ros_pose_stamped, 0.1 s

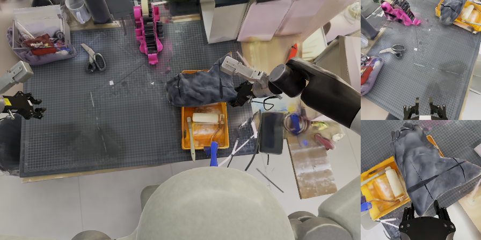R 440 -196 108, 21 36 -91, 83 -56 -3, 48. L 440 447 194, 21 -39 -90, -89 -46 0, 24. Camera 116 30 1066, 26 -3 -97, -10 -99 0
right_pose: {position: {x: 0.4400, y: -0.1955, z: 0.1085}, orientation: {x: -0.864, y: -0.455, z: -0.182, w: 0.113}}
right_gripper: {position: 0.0481}
left_pose: {position: {x: 0.4400, y: 0.4468, z: 0.1944}, orientation: {x: 0.833, y: -0.506, z: 0.193, w: 0.115}}
left_gripper: {position: 0.0244}

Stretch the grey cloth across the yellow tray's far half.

right_pose: {position: {x: 0.4376, y: -0.2001, z: 0.0965}, orientation: {x: -0.866, y: -0.453, z: -0.178, w: 0.115}}
right_gripper: {position: 0.0102}
left_pose: {position: {x: 0.4400, y: 0.4467, z: 0.1944}, orientation: {x: 0.833, y: -0.506, z: 0.193, w: 0.114}}
left_gripper: {position: 0.0249}
